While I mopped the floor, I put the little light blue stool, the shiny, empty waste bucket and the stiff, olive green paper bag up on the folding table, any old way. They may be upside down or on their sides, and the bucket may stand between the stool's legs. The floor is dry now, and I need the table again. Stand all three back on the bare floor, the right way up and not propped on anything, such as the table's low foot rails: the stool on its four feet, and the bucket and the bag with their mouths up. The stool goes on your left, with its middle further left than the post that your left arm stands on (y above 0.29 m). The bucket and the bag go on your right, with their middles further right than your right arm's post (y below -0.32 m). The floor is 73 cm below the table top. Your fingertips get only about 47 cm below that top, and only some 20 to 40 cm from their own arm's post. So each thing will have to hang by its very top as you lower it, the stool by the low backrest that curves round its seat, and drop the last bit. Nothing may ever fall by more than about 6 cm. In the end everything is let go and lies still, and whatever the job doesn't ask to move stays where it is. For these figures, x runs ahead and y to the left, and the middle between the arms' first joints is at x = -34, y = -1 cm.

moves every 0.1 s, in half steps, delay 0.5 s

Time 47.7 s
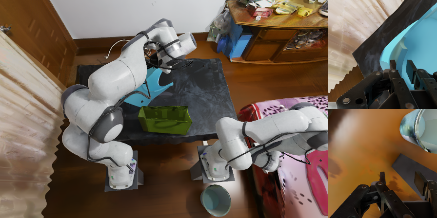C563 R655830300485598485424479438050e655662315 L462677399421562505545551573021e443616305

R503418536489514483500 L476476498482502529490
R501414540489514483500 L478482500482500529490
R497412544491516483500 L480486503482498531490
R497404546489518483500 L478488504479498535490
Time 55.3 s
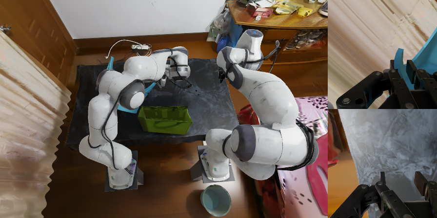C563 R592703399500600502401500510050e576617280 L448691408401492491488568572022e456634340

hold
hold
L502492500
L500484500
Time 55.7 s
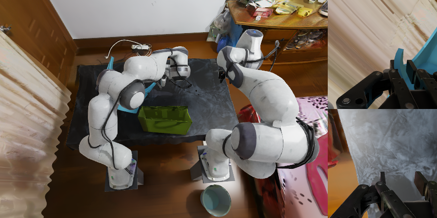C563 R592704400500600501401500511050e576617282 L448691408401492491488568572022e456634340

L516500507498500506490
L529514512495500512490
L543520519493500518490
L554524526492498522490
L564528529492496525490
L566532529492494525490
L566532531492494525490
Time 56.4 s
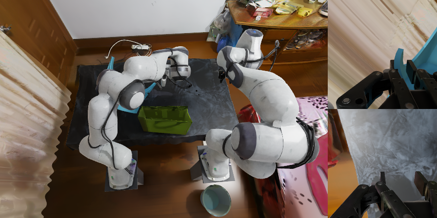C563 R592704400500600501401500510050e576617282 L449691408401492492489569572022e456635341

L564534529492492525490
L562534529494492526490
L562532527494492526490
L560534524494492526490
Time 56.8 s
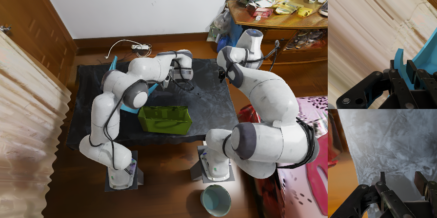C563 R592704400500600501401500510050e576617282 L454692410401486495486570570022e460639344

L560536524494492526490
L559538520496492526490
L559542518496492526490
L557544516496494526490
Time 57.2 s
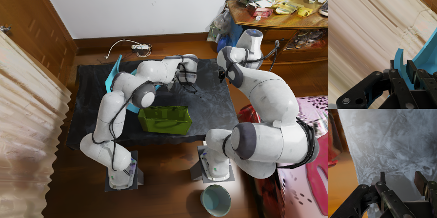C563 R592704400500600501401500510050e576617282 L462695414403477496480572566022e466648348

L557546516496494528490
L557546516498494528490
L555548514498492528490
L553546512500492526490
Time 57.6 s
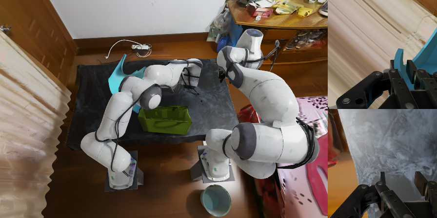C563 R592704400500600501401500510050e576617282 L469698417405468497474573563022e472658351

L548544507500494524490
L542540505503494520490
L530530500503494516490
L526526498505494514490
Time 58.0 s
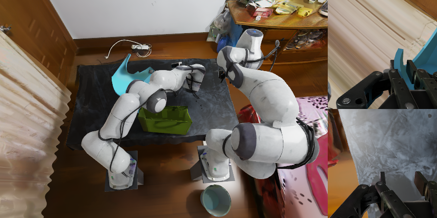C563 R592704400500600502401500510050e576617281 L476703421409459500467573560022e478668353

L524524498505494512490
L524526498503496512490
L528526498503496514490
L530528496503496514490
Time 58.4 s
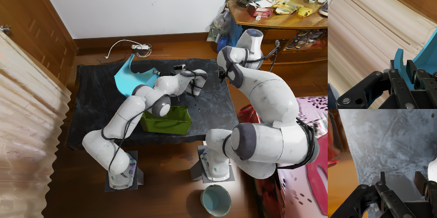C563 R592704400500600501401500510050e576617281 L481707423412452501461572558022e482678353

L528526496503498514490
L525522494505498512490
L519518491505498510490
L515514491505496508490
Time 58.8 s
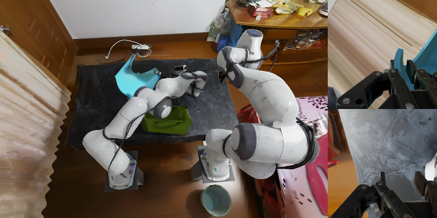C563 R592704399500600501401500510050e576617281 L483708424414450500459571557022e484683352

L513514491505496508490
L513512491505496508490
L513512491506498506490
L511512493506498506490
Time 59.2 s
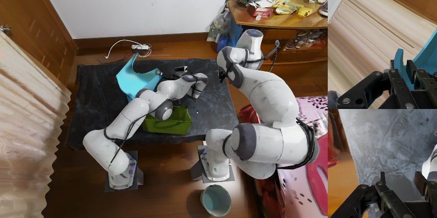C563 R592704399500600501401500510050e576617281 L485710425415447501457571556022e485686352

L504510494
L498506500
L492504503
L490502505
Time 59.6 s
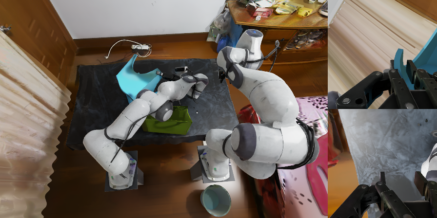C563 R592704399500600501401500510050e576617281 L486710425416446500455570556022e486688352

L492502503
L492502503
L494502504
L494502502
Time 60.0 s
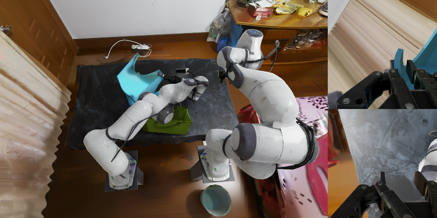C563 R592704399500600501401500510050e576617281 L488711423418443498452567557022e487693351

L494502502
L496502502
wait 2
L498502500498502498540
L498502500498502498540
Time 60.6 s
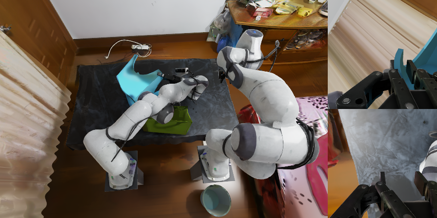C563 R592704399500600501401500510050e576617281 L487711424418443497452567557022e487693351

L498500500498502498540
L498500500498502498533
L500498500498502498521
L500496500498502500509
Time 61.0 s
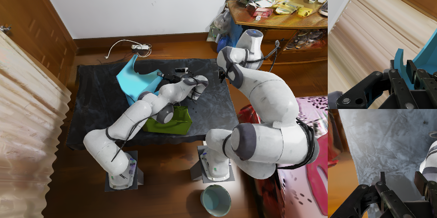C563 R592704399500600501401500510050e576617281 L487711424418443497452567557022e487693351

L502496502
hold
hold
hold
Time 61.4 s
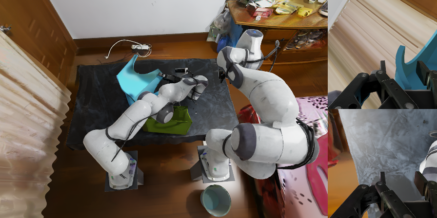C563 R592704399500600501401500510050e576617281 L486712424417444498453567557057e487692351

hold
hold
hold
L500462500
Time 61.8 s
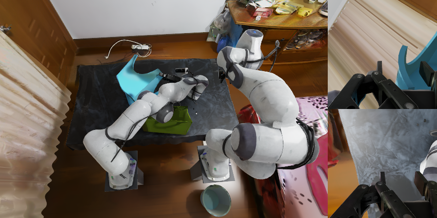C563 R593704399500600501401500510050e576617281 L486711424417444499453568557062e486691351

L500424500
L500388500
L500364500
L498392498
L500428498
L500464500496498506500
L502492502496498506500
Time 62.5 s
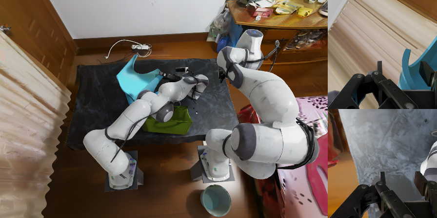C563 R592704399500600502401500510050e576617281 L487708424417445499454568558062e486688351

L502502504496498506500
L502502504498498506500
L504500504
L506498504
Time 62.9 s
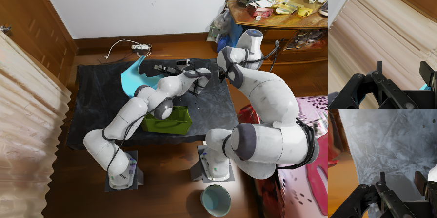C563 R592704399500600502401500510050e576617281 L486693424415447498456568559062e485676350

L508498505
L508500503
L508500503
L508502503
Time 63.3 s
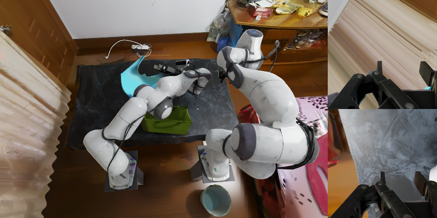C563 R592704399500600502401500510050e576617281 L486693423416445498454568557062e485675350

L506502500
L504502500
hold
hold
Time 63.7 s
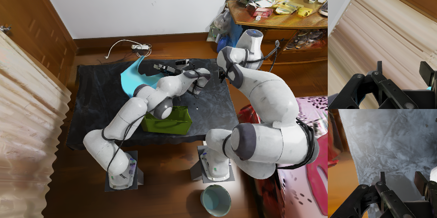C563 R592704399500600502401500510050e576617281 L486692424417444498453568557062e485675350

hold
hold
hold
hold
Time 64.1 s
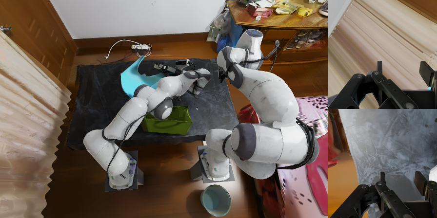C563 R592704399500600502401500510050e576617281 L486693424417444499453568557062e485676350

hold
L483480491511492491506
L463460485521484482506
L445444480532478472506
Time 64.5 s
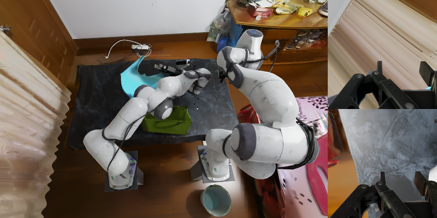C563 R592704399500600502401500510050e576617281 L487693424417444498454568557062e485676350

L429438479537474465500
L414446474539470461500
L408454467537468461500
L405470459535466460500
L403482453533464462500
L405494449531462464500
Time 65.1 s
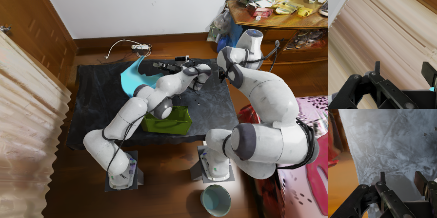C563 R592704399500600502401500510050e576617281 L484687423415449488453564560068e484676351

L408498447529460464500
L412504443525460466500
L418508442523458466500
L424514438520458467500
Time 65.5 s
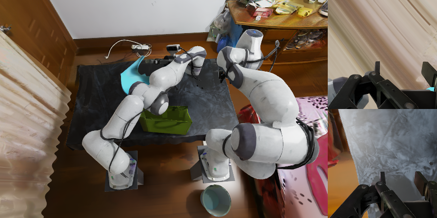C563 R592704399500600502401500510050e576617281 L472680420412468466453561564068e478673354

L430518437518456469500
L436524437516456469500
L440526438514456471500
L446530438514458471500e413414482
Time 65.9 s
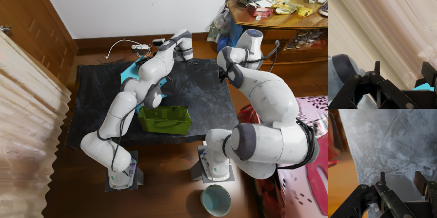C563 R592704399500600502401500510050e576617281 L458681414417488446450560563068e469667358

L454528437514458473500e416410472
L463526435514458473500
L469522432514456473500
R472502500505494488500 L477520432516456475500
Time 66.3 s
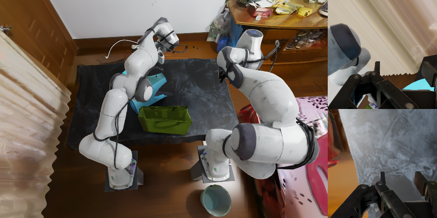C563 R592704399500600502401500510050e576617281 L449685407430504429446562557068e459662361

R442502500510488475500 L483518433516456475500
R440502498510488475500 L492508441511466483500
R424502491512486469500 L500506442511466483500
R423500488513484465500 L506508442513464483500
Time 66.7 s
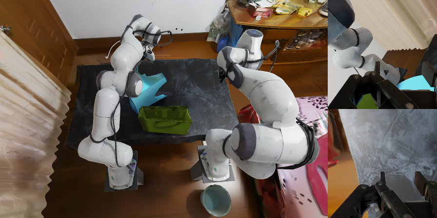C563 R592704399500600502401500510050e576617281 L440693402452520415444568547068e446654361

R435498487512488469500 L512506447513468485500
R428502491510488469500 L510502447513466483500
R424504494510486467500 L512500447513462483500
R432504499508488469500 L516498449513464485500
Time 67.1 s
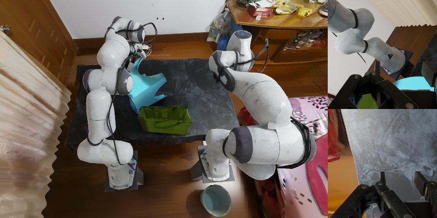C563 R586705401509599504401509505050e574618280 L435697397472530409444572540068e437646357

R426506503506486468500 L518498451513462485500
R419508506502486468500 L520496451513462485500
R419510512500486470500 L522496451513462485500
R409512515496486472500 L524498452511462485500
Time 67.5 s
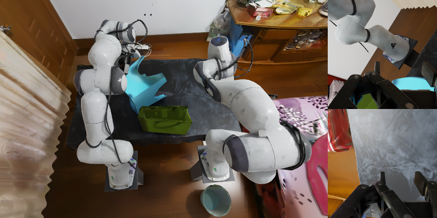C563 R576706400523597509403523500050e571619277 L434699394486535408445575537068e432641354

R402510519492486473500 L527498454511462485500
R400510519488488473500 L531500454511460485500
R424504519489492481500 L531498460509468489500
R425502517487492483500 L533498462509468489500
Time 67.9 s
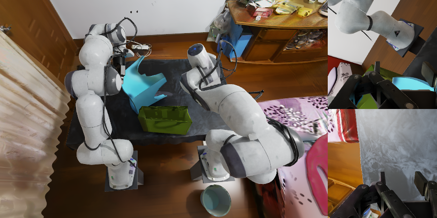C563 R564708400540590516409542494050e567620276 L432701391505542409446578533068e427635348

R423500512485492483500 L535500462509466487500
R411500506485490479500 L537502463509462485500
R423498504489492485500 L533498466507468488500
R420498498487490487500 L533498466507466486500
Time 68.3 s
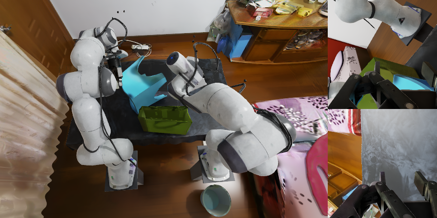C563 R551711400552583519418555486050e565618283 L432703388521545413448581529068e424631342

R420494492487488489500 L536498471507466486500
R413492484485486487500 L538500471509462485500
R427492487489490489500 L534496472507468486500
R423492480487490491500 L534496472509468487500
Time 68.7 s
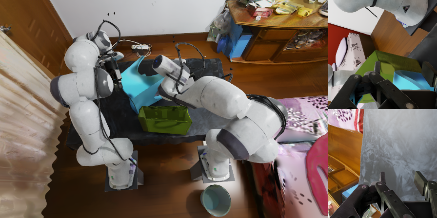C563 R540712399559578519425562478050e564616294 L433705386534546418450583526068e422628338

R422492476484488493500 L536496475509466485500
R412492468482484493500 L540498477509462483500
R428492475484488495500 L536494479507468486500
R424494470484486495500 L534494478507466486500
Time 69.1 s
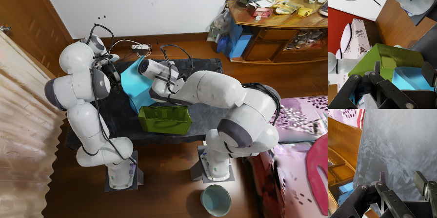C563 R529713397563575520431566470050e564616304 L433707384547546425451585522068e421625334

R422494466480484495500 L535494483509466485500
R415494460478480494500 L537496485509462483500
R430494469482486497500 L533492484509468487500
R428494467478482498500 L531492486507464486500
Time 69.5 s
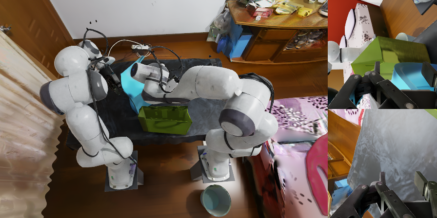C563 R519712392564574521437567460050e565616313 L434709383559545433454587519068e420623330

R427494463476480498500 L531490488509462487500
R425492460474478498500 L533490490509460485500
R419490452470474500500 L531492490509454483500
R418490446468470502500 L529492492509450481500
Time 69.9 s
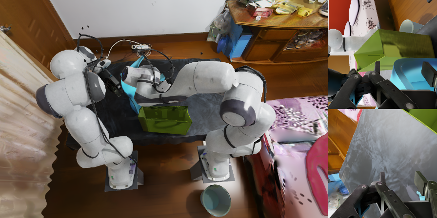C563 R510712388564574521441565452050e564617321 L435711382568543441457589516068e419622327

R433492455470474502500 L529490492509456483500
R436492449468472504500 L525490492509452483500
R436490439461470507500 L523488494511448481500
R437490429457468511500 L520490495512444479500
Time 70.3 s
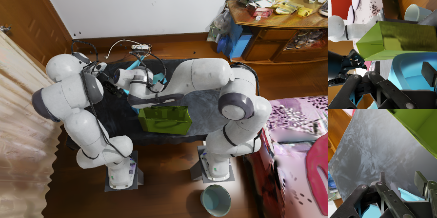C563 R499712380561577520447559439050e562620328 L435713382579541453461591514068e418620323

R438490421455466513500 L517490493512440477500
R444490422457466517500 L513490493512438477500
R451492426457466519500e511490481 L512488495512438479500
R468492448467476514500e511490483 L514484495507452484500
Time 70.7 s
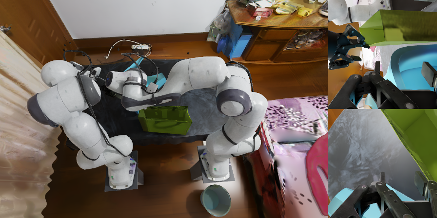C563 R490712375557580520454551427050e560621331 L435714382588536468466593512068e417619319

R481492457471478514500 L514482495507456486500
R489490459475478512500 L514480499505458486500
R493488457477478512500 L512480503505460486500
R502490470485484509500 L512482499505466488500
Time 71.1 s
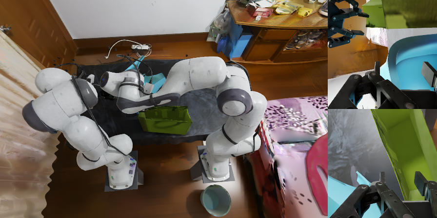C563 R481711364549586515466534412050e560622332 L434716383596528492473596510068e417617313

R506492474489486507500 L512482499503470490500
R506494476492488505500 L512480501503472490500
R506496476492488505500 L512480501503472490500
R504496478492488505500 L510480501503472490500
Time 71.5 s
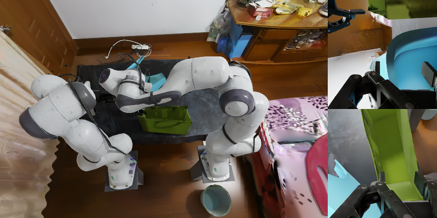C563 R475710356539592504477514404050e562621330 L433717382597521514478597510068e417616308

R503496480492488505500 L510480501503472490500
R501494482492488505500 L508480501503472490500
R501496484494490506500 L510480501503474492500
R503498490496494502500e495492454 L512480499501480492500
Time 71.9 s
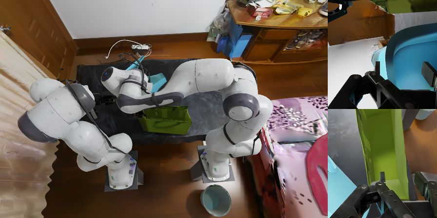C563 R474709352535594500483507402050e564619326 L433718382596517524480598510068e417616306

R502500494 L512478499500484494500
L514478501498486494500
L512476503498486496500
L514478503498486496500
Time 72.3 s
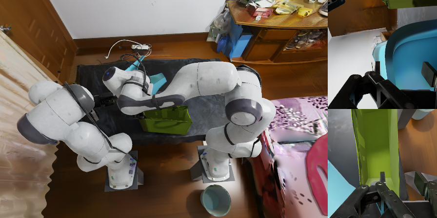C563 R474709349532595498488502401050e565617322 L432718382594514530482598510068e417615305

R498496500 L512480499498490496500
R498496502 L512482497498494498500
R498496502 L508484499
R498496500 L504490502
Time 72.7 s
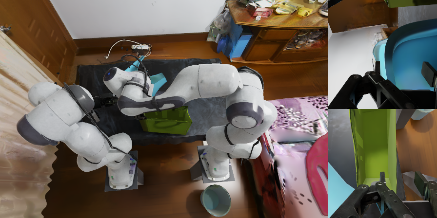C563 R474709347531595497490500401050e565617320 L432718382593512534483598510068e417615303

R498496498 L502496504
R498496498 L500500504
R498496500 L498504504
R498496500 L498506502
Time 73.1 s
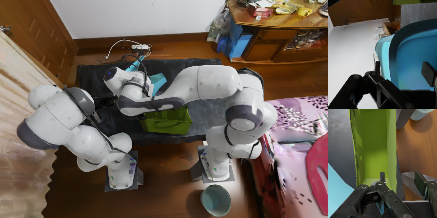C563 R474709348531595496490500401050e565617318 L433716382592511539485598509068e419615300

R498496500 L496504502
L496504502
L496504502
L496504502
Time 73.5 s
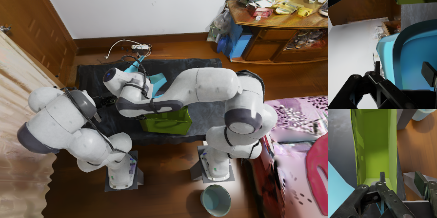C563 R474709348532595498490501400050e564616316 L434715382591511539484598509068e421614298

L498504502
L498504502
L498504502
L498506502
L498506502
L500504500
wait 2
L502498498
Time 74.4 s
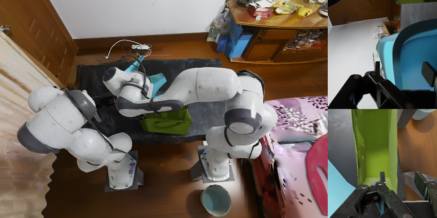C563 R474708348531595498490501400050e564616316 L434715382591511539484598509068e420614298

L504496498
L502496498
L502496498
hold
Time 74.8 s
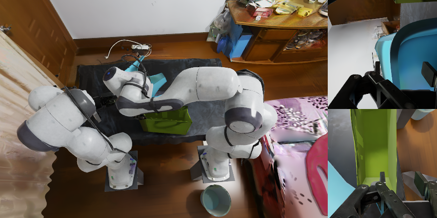C563 R474708348531595497490500400050e564616316 L433716383591512539484598508068e420614299

hold
hold
hold
R506522500500502500500 L517498509
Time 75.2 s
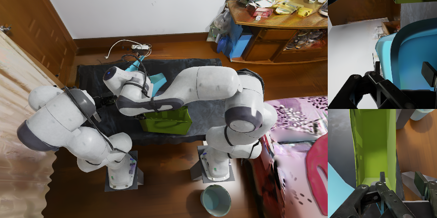C563 R474708347531595496490499400050e564617317 L433716383591511539484598509068e420614299

R508542501498502498500 L535494519
R508542501 L535494519502500500500
R508554499 L540498525
R504558498 L536502525
R504558500 L536506525500494504500
R504556502 L532508522500494504500
R502548502 L529508516498494504500
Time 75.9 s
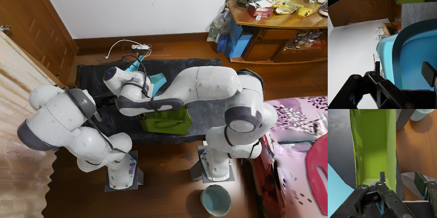C563 R474709347532595496490499400050e564617317 L434715383592511538485598509068e420614299

R500542502 L523508514498494502500
R500538502 L521508512498494502500
R500538504 L519506511498494502500
R500536504 L519508511498494504500
